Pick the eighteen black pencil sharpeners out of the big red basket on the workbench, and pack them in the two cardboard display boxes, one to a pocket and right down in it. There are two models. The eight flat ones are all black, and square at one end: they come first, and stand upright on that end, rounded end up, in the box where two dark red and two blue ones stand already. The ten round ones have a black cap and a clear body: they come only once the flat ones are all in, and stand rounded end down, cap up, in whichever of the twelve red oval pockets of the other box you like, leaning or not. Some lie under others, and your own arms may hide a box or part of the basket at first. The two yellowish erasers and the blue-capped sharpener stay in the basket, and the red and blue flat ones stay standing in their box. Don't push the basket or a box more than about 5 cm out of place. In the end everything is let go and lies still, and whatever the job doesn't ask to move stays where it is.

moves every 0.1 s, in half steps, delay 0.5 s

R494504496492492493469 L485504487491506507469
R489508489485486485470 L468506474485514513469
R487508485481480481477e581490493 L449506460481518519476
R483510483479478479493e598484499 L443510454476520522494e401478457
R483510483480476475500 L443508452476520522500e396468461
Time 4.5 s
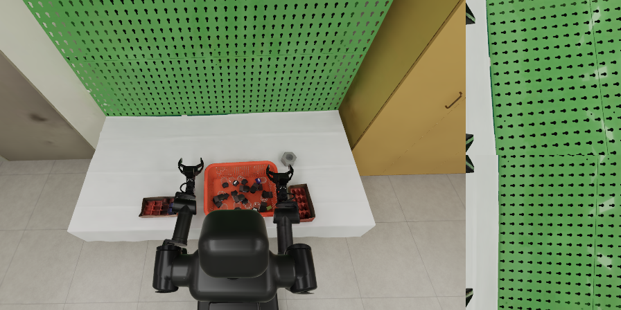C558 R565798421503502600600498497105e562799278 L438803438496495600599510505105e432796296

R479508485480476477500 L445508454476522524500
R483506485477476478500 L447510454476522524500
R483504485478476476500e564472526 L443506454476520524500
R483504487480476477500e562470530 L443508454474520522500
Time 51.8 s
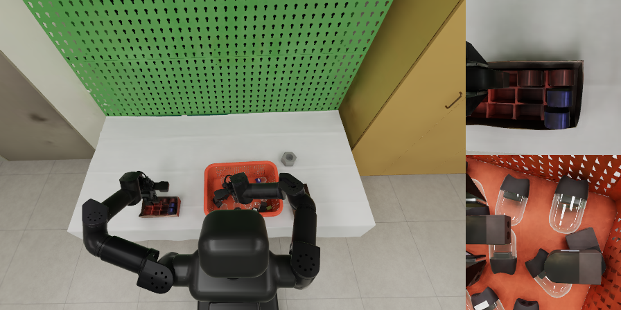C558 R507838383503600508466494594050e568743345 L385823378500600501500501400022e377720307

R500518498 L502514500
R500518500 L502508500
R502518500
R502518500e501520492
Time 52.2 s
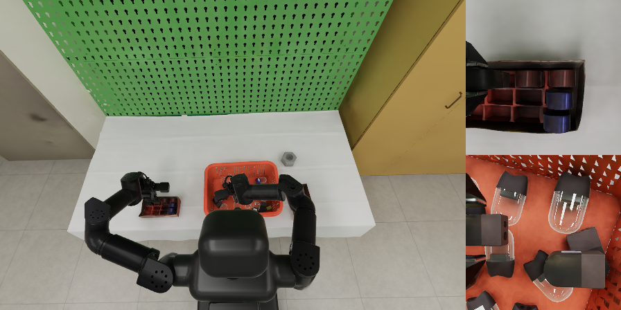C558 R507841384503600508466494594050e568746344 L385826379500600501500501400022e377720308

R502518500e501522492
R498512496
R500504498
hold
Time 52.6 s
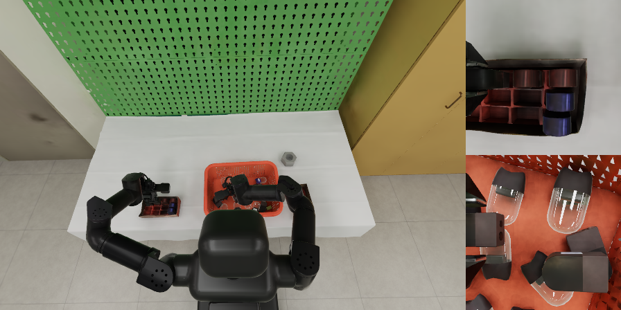C558 R507844384503600508466494594050e567747343 L385829379500600500500500400022e378721310

hold
L500504500
L498510500
L498512498
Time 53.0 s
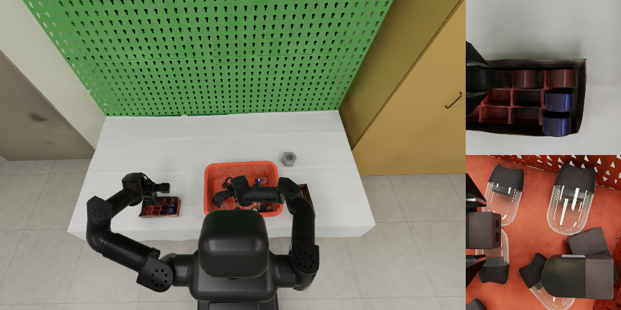C558 R507846384503600508466494594050e567750342 L385829379500600501500501400022e378721310

L500514498
L500512500
L500512498
L500508498
L500504498
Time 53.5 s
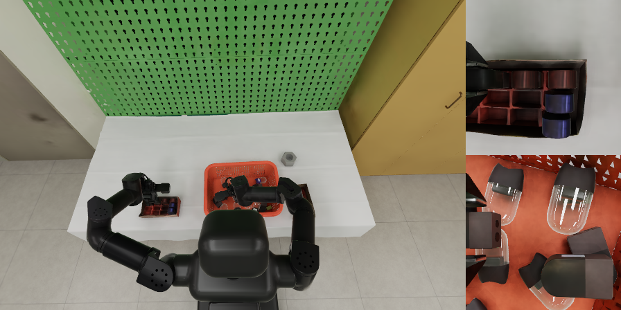C558 R507846384503600508466494594050e567750342 L385830379500600501500501400022e378721310

hold
hold
R500500500500500500460 L500500500500500500533
R500500500500500500460 L500500500500500500533
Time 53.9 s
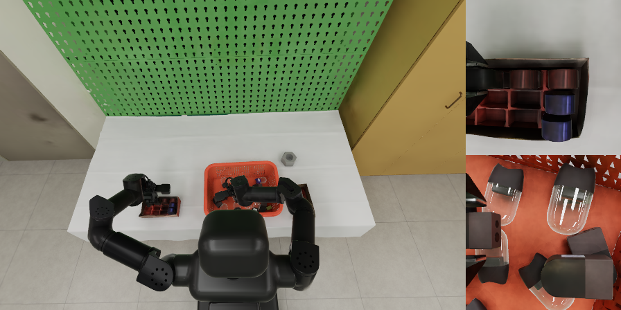C558 R507846384503600508466494594050e567750342 L385832379500600501500501400022e379722311

R500500500500500500461 L500500500500500500528
R500500500500500500465 L500500500500500500510
R500500500500500500465
R500500500500500500465
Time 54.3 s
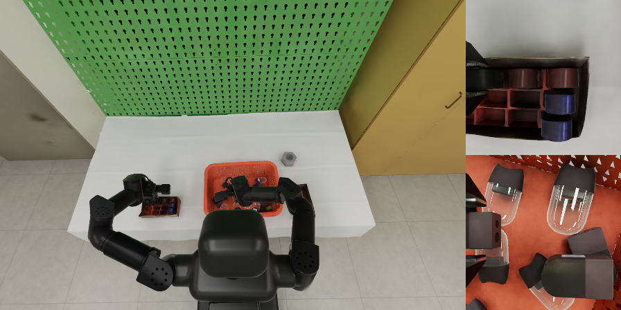C558 R507846384503600508466494594045e567750342 L385832379500600501500501400023e379722311

hold
hold
L500470500
L500440500
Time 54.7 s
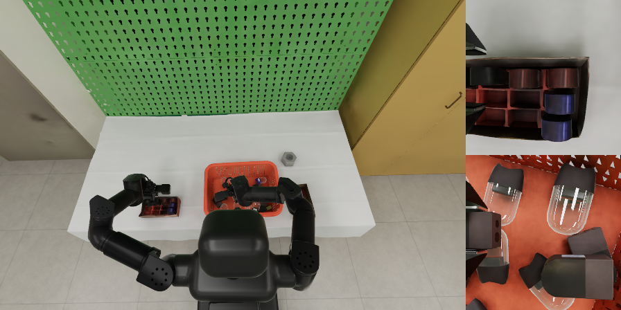C558 R507846384503600508466494594036e567750342 L385832379500600501500501400053e379722311

L502446504
R498464498500498500490 L520440505498496498500
R496426498502496500490 L534426500492494497500
R484424501510484497490 L553436510492492495500
R476446500518472493490 L561458512490490495500
R474470492521464491490e493478508 L566476506486492497500
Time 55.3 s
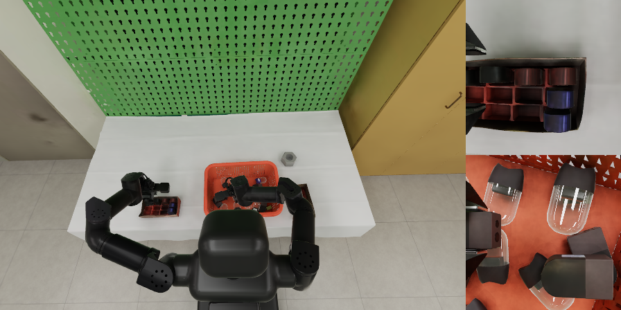C558 R507846384503600508466494594036e567749343 L385826379500600500500500400053e377720309

R474480492521464491490e492484505 L566480504486492497500
R473486488519466491490 L566484502486492497500e524496538
R473484490519466491490 L566484502486490497500e526500538
R472482492519464491490 L568486501484490495500
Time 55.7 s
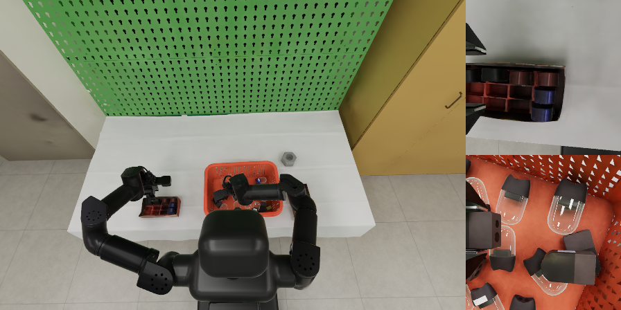C558 R505835383504599512459491591036e569744344 L392814379502600495507495400053e378716308

R474482494521464489490 L566484502484492497500
R472484492521466489490e484486505 L564482506486490497500
R472484492521466491490e486490503 L564482504486490497500
R475488488519466491490 L564482504486490497500
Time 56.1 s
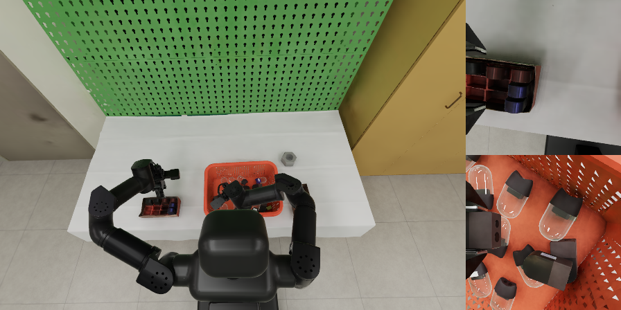C558 R500831382505596527438482576036e567739346 L405810380506599486514485402053e383713316

R475484490519464491490 L564482504486490497500
R472482492521464491490 L564482506486490497500
R474484492521466489490e488490501 L564484506486490497500
R474484492521466489490e492498499 L564484504486490497500
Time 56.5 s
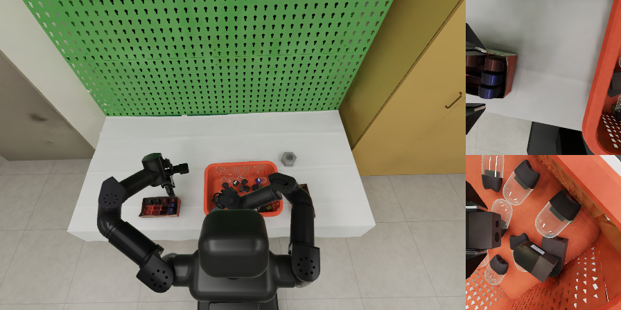C558 R494827381503591542420476556036e563735347 L419807381510596476521474406053e390712324

R475488490519466491490 L564482504486490497500
R475488488519466491490 L564482504486490497500e538512529
R474484492519466491490 L564482504486490497500e540514529
R474484492519466489490e502500500 L566486502486490495500
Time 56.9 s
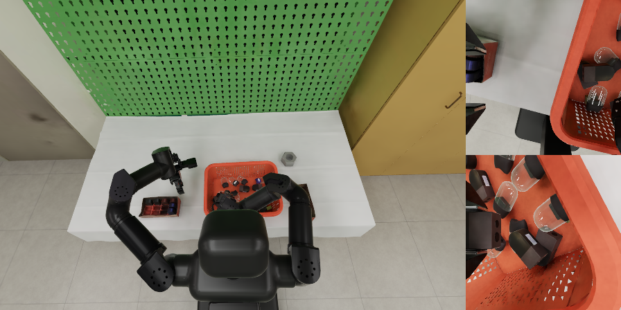C558 R488824380496584554408475531036e559731348 L431803382515593467528464411053e397711332

R474482492521466489490e508506501 L566484504486488495500
R476488492519468491490 L566486504486488497500
R474488492519466491490 L566488502486490497500
R472484492521466491490e502496500 L561506490488492497500
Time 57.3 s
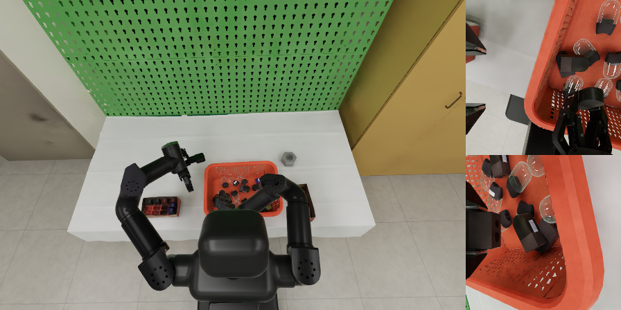C558 R482821378486576563402478504036e556729348 L444799382520589460534455417053e406712338

R478484493519470491490e514506501 L551520483492494497500
R488492497510482495490 L531522484494496498500
R490494499508488499490 L517522483
R490494499508488499490e518514499 L509524485
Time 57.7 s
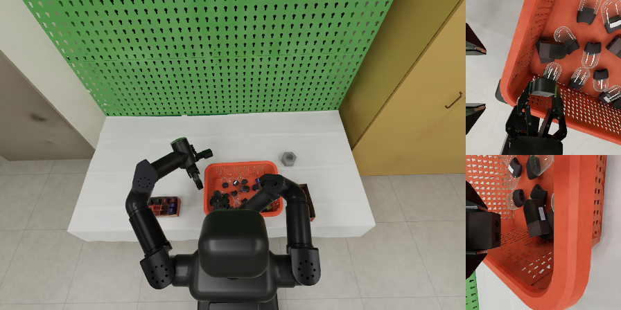C558 R476817376475568569403486478036e556727348 L457796383526584453539446425053e415714343

R494496498506490496490e524522500 L509524483
R496496500502494498490 L507520484
R492496499502494500490 L505516486
R494496500504494498490e520522497 L505514488
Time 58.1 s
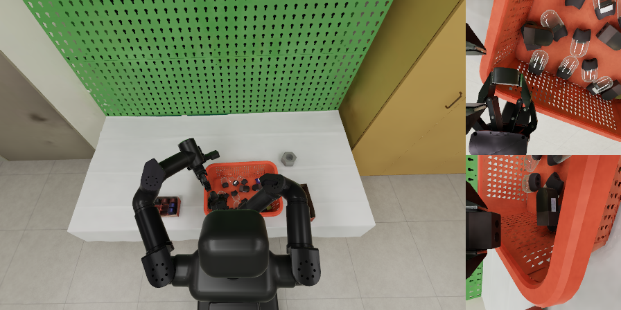C558 R472815375465562570409494460036e556727348 L466799381530581450541442429053e420717345

R496496500504496498490e526528496 L505512490
R496498500502498500490 L505512490
R494498500502496500490 L503512490
Re518518497 L503508492
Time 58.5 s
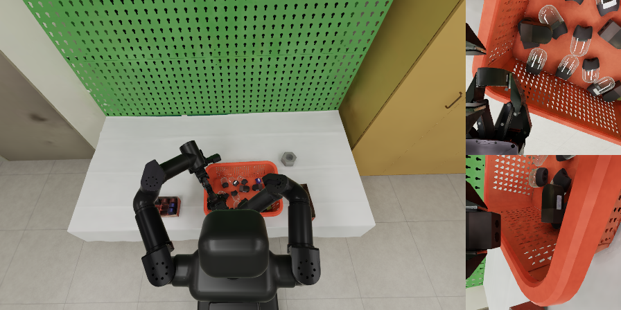C558 R471814374461560570412497453036e559729348 L468803378530581450541442430053e419720346

Re518518495 L500504494
hold
hold
hold
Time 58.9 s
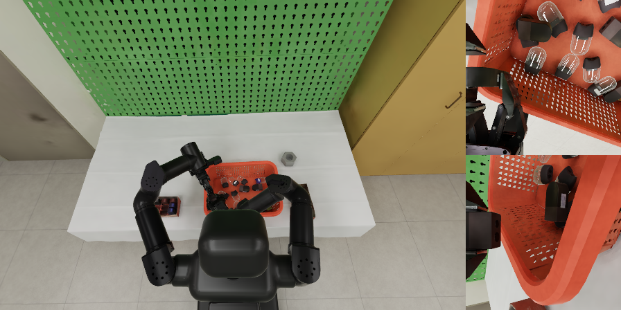C558 R470813374459558570413499450036e562733347 L469805377530581450541442430053e419721346

hold
hold
hold
L496500500500500500460
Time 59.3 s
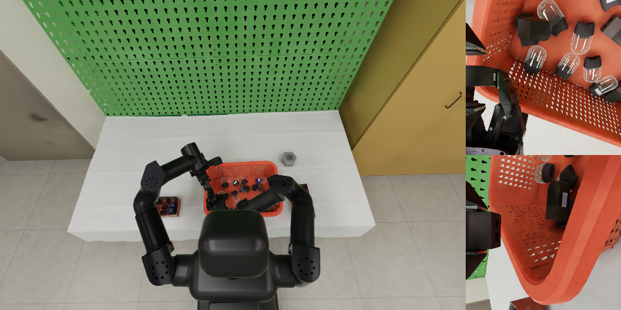C558 R469813374459558570414500449036e564735347 L469806376530581450541442430053e419722346

L492502501500500500460
L492502501500500500460
L496500500500500500476
L498500500498500500478
L498500498498500500478
L500500500500500502478
L500500500
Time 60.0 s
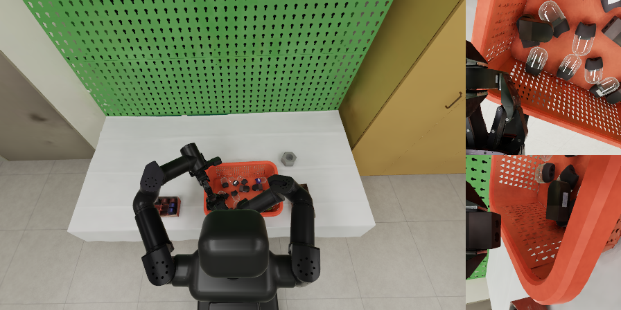C558 R469813374459558570414500449036e564735347 L468806376530581450541442429023e419722345

hold
hold
hold
R502500500500498500519
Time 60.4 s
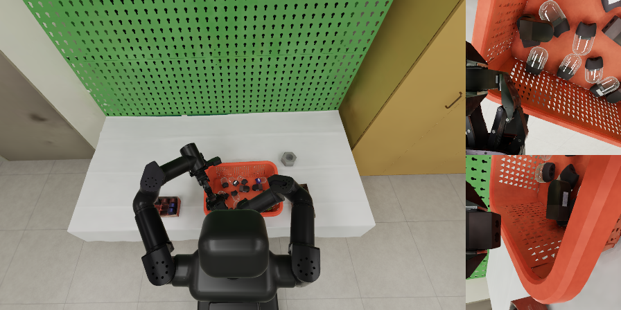C558 R469813374458558570414500449036e564735347 L468806376530581450541441430022e418722345

R502500500500498500519
R502500500500500500516
R496500496500500500505
R494500496
R496500496
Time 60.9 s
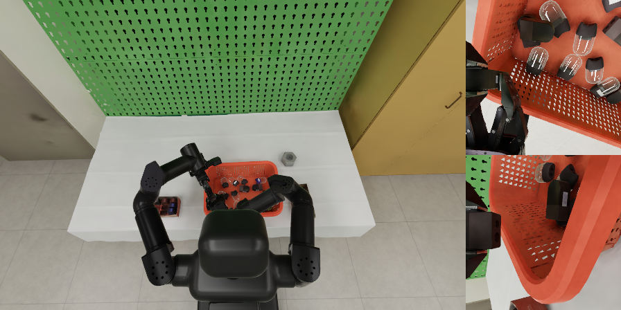C558 R469813374458558570414500449036e564735347 L468806376530581450541442430022e419722345

hold
R507486484
R516474469
R522472469490510505500 L483486509502502500490
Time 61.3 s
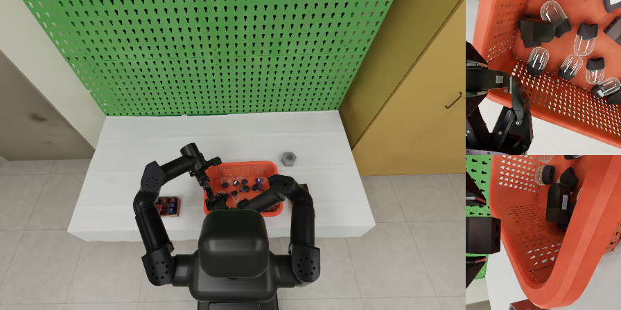C558 R470813375459558570414500450053e564735347 L468807376529581450541442430022e419722345

R524476476482518507500e543522491 L467472516504504500490
R515490491479524509500e535538488 L445474512508504503490
R508506503475528512500 L436486504512506503490
R503512510473528512500 L430496497512508503490
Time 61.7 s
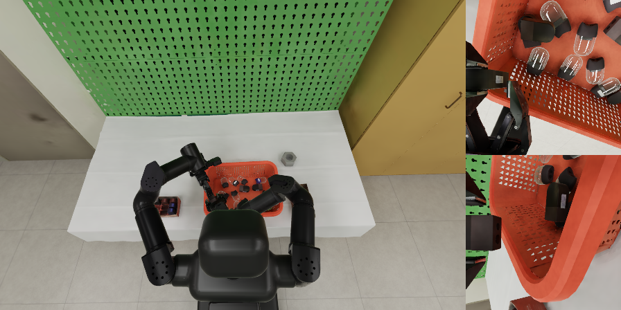C558 R471812372459558570414500449053e565735347 L468807376529581450541442430022e418721345

R505510514475528510500 L430500495512510503490
R503510514475528510500 L430502493512510503490
R505512514475530510500e505538488 L430500493512508503490
R505510514475530510500e505540488 L430500493512508503490
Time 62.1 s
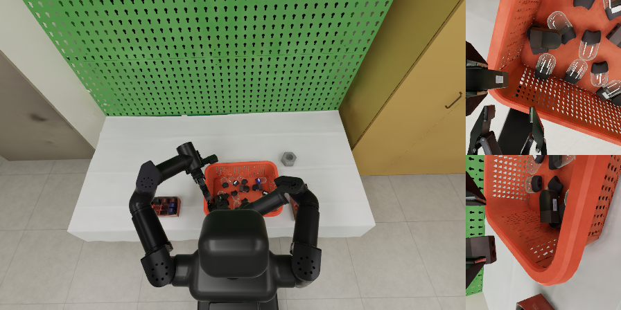C558 R474809369465565567408490462053e571737345 L461803378527584452539445426022e414718343

R505514512475528510500 L432500493512508503490
R503512514475528510500 L432502491510508503490
R505512514475528510500 L432502491512508503490
R503510512475528510500 L432502491512508503490
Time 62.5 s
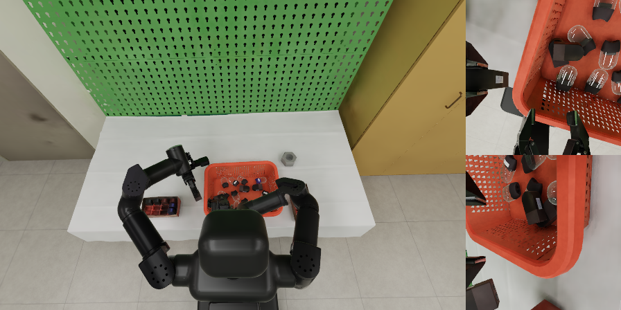C558 R475811371473575561404478484053e572743344 L447803377522588458534453419022e404715337

R503512512475528510500 L432500493512508503490
R503512512475530510500 L432502491510508503490e457512453
R503510512475530510500 L433504489510508503490e457516451
R503510510473528510500 L435508490510508503490
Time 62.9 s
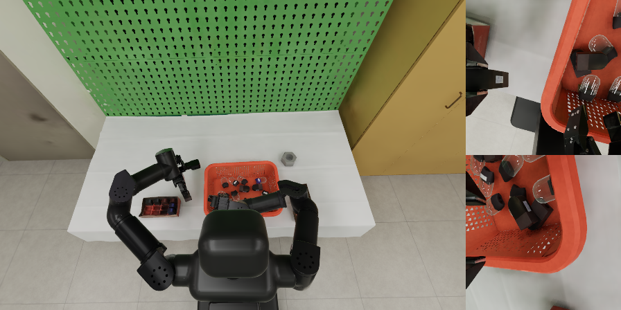C558 R476814374478583552405470508053e572749342 L434803376517592465529461413022e395713330

R503510512473528510500 L435506490512508503490
R503512514475528510500 L435506490512508503490
R501512512475528510500e491528487 L435508490510508501490
R503512510475528510500 L435508490510508501490
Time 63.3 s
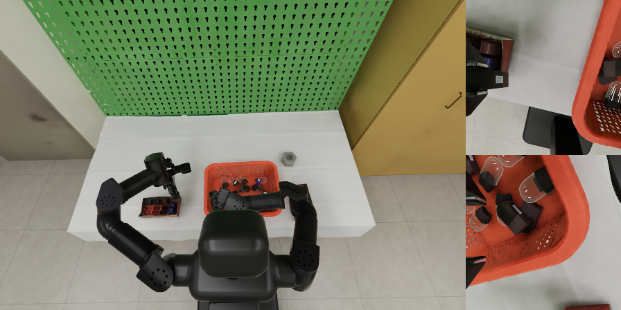C558 R477816376482590540411467532053e571753341 L420803376512595472523470408022e387714322

R501512510473528512500 L432508491512508503490
R503512510473528510500 L432508491512508503490
R503510512475530510500 L435508490510508503490
R501510512475528510500 L432508491510506503490
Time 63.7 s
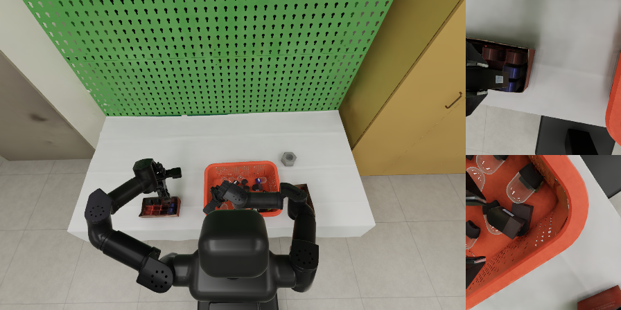C558 R478819378482594527422469555053e570757339 L407805375507598480517479404022e380716312

R501512512473528510500 L430508491512506501490
R503512512475528510500 L432510491512506501490
R501512508477524508500 L440512492510506501490
R502510506483516507500 L458510495506504500490
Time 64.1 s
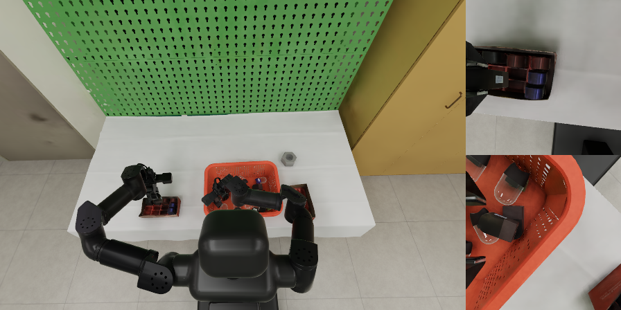C558 R479821381478597514437476574053e568761337 L394806373504599488510487401022e375720302

R498518504492510503500 L470518494504500500490
R496526502494508502500 L480526497
R494528498494506502500 L482528493502500502490
R496522500496504502500e496496502 L486524495
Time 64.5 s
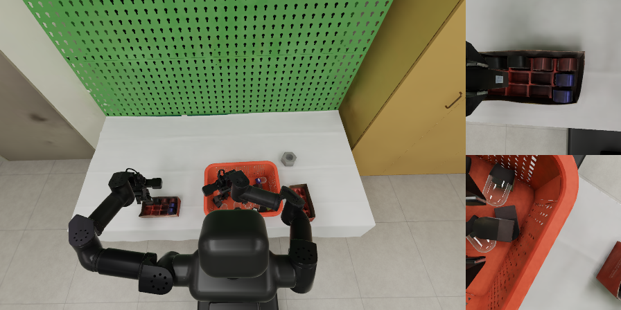C558 R479823383473596501455486588053e565764336 L381808372501600496503496400022e372724294

R496518500e498494504 L490520495
R500514502498502500500 L490518495500502500490
R500514500 L490516495
R498516498496502502500 L488516495
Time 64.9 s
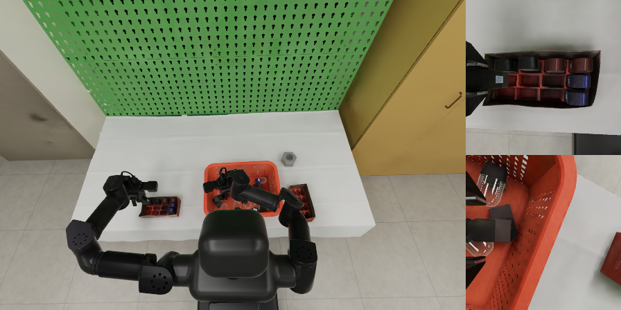C558 R479827384471596497462491592053e563766335 L375811372501600499502499400022e371726291

R496514500 L490516497
R498508500 L494510498
L496506496e498508496
L498502496e498508494
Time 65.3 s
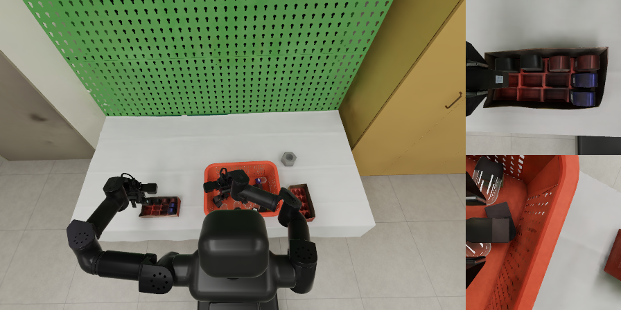C558 R479831384470595496464492593053e562766335 L374814372500600500500500400022e371726292

L498506494
L498506494
hold
hold
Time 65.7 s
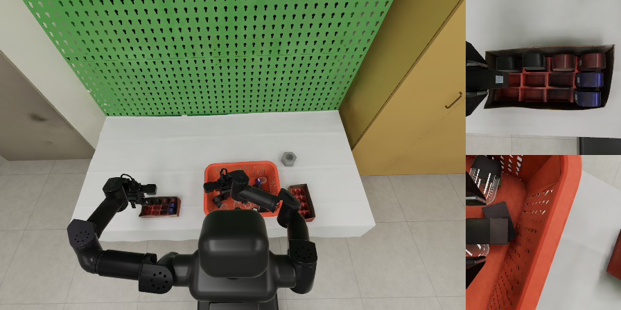C558 R479833384469595495465493593053e561767334 L372816372500600501500501400022e371726292

hold
hold
hold
hold
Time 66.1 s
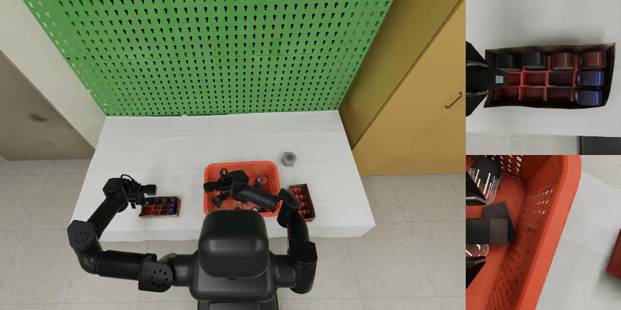C558 R478833384469595495465493593053e561767334 L372817371500600500500500400022e371727292

hold
R502504500510502499500 L500504502502500500490
R504510498518502499500 L498510502
R507514492522500497500 L498514500
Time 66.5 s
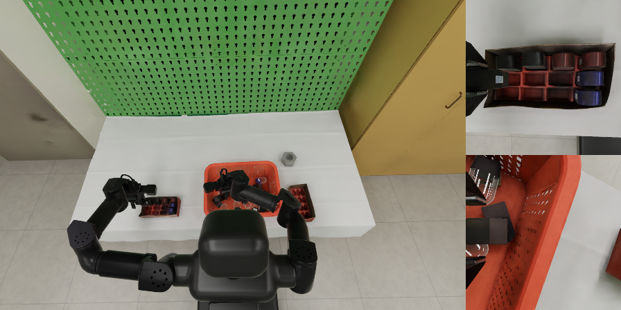C558 R478833384469595495465493593053e561767334 L372817371500600500500500400022e371727292

R509516493522500497500 L500516498
R507514490522500497500 L502516498
R507514490522502497500 L502516498
R507514490522500497500 L502516498
R507514490522500497500 L502514500
R507516492516500497500 L502514500
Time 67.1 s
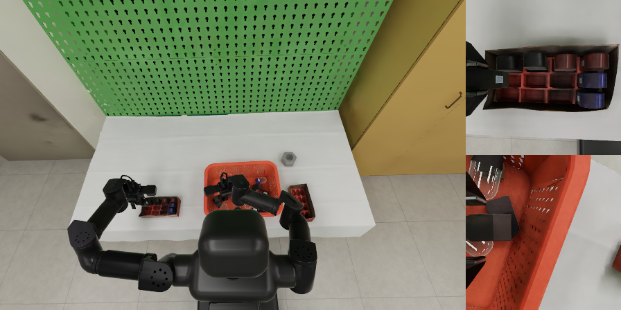C558 R479834385470595508466481592053e564769332 L372819372500600501501501400022e371727292

R503516492512500497500e504504496 L502516500
R500514500506500498500 L502516498
R496512500 L502516498
R496512506 L502514500
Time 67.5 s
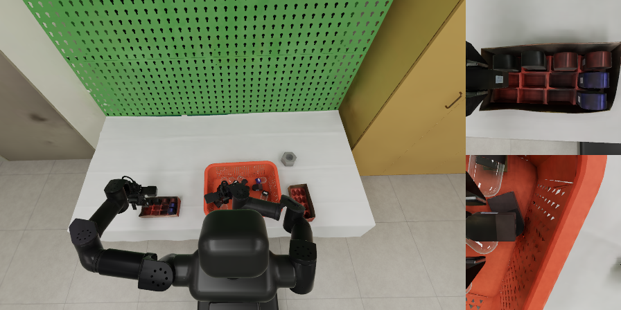C558 R481836384471593525467466588053e568772329 L372821372500600501501501400022e372727293

R496512504 L502516500
R496514504 L502516500
R496514504 L500516498
R496512504 L500514500
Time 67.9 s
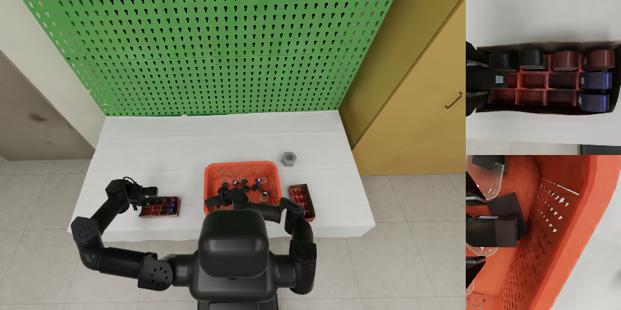C558 R481839383472591531466461586053e568774328 L372824372500600501500501400022e372727295

R496512504 L502514500
R496512504 L502510500
R496514504 L502506498
R496514504
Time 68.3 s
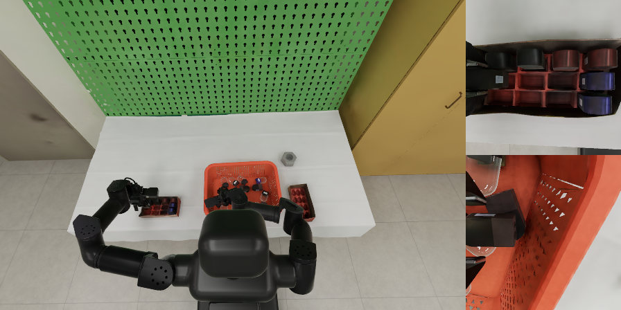C558 R480842385472591531466461585053e567774328 L372827372500600501500501400022e373727297

R494512504
R500500500 L500500500
R500500500500500500500
hold
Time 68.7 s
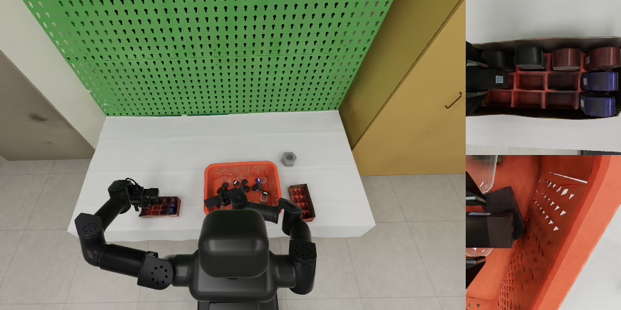C558 R480844385472591531466461585053e566774328 L372829372500600501500501400022e373727298

hold
hold
hold
L500502500
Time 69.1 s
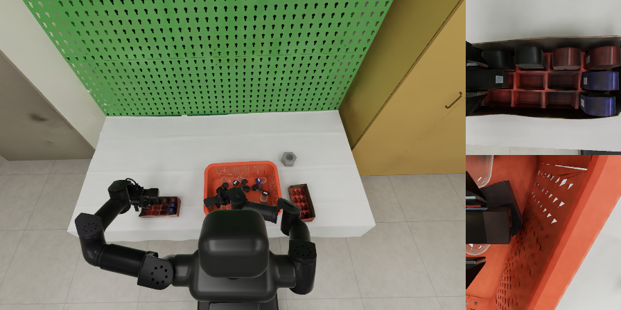C558 R479845387472591532467460585054e564775328 L372829372500600501500501400022e373727298

L498504498
L498504498
hold
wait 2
L500504500
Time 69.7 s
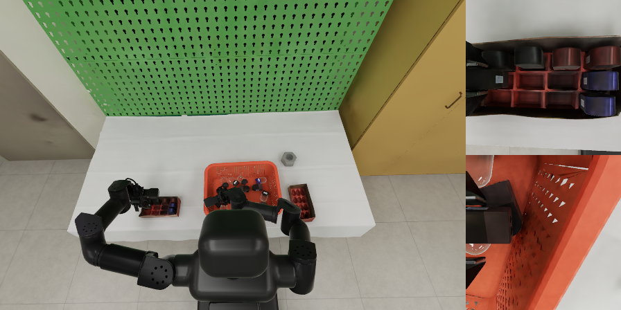C558 R479845387472591532467460585054e564775328 L372829372500600501500501400022e373727298

L502508498
L502510498
L502512498
L500512500
L500512500
L500508500
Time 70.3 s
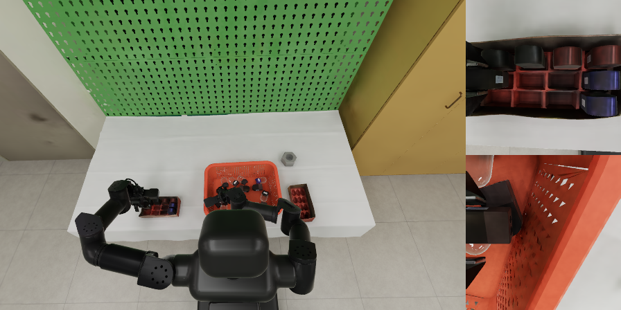C558 R479845387472590532467460585054e564775328 L372830372500600501500501400022e373727299

hold
hold
hold
hold
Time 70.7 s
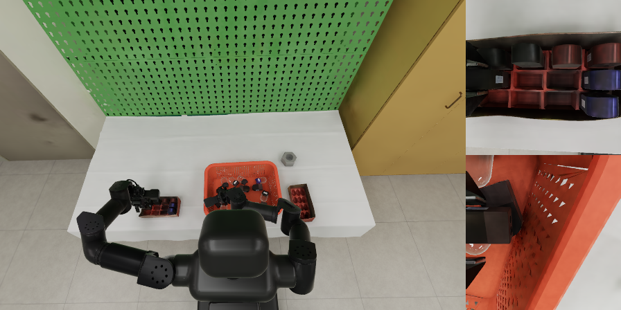C558 R479845387472590532467460585054e564775328 L372832372500600501500501400022e374728300

R500500500500500500460 L500500500500500500533
R500500500500500500460 L500500500500500500533
R500500500500500500460 L500500500500500500528
R502500500500500500460 L500500500500500500510
R502500500500500500460
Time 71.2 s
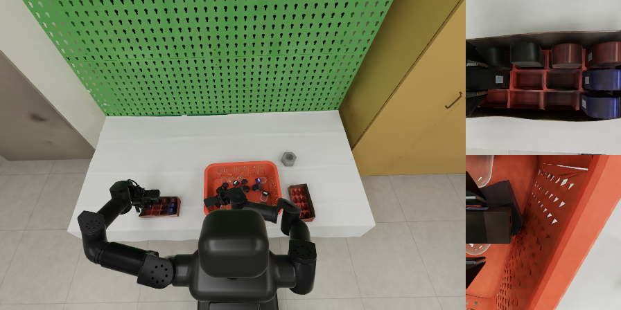C558 R479845387472590532467460585054e564775328 L372833372500600501500501400022e374728300

R500500500500500500460
hold
hold
L500478500
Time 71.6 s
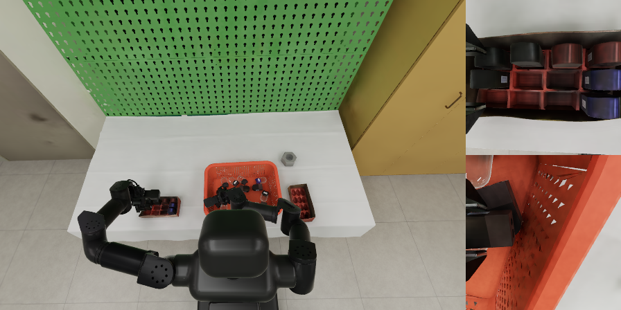C558 R479845387472591532466460585040e564775328 L372833372500600501500501400053e374728300

L500456500
R506464494 L502432504
R511426489 L504418506
R511390493 L519420513502494498500
R511376491 L533424518500490496500
R504388496510492499490 L539448517498492496500
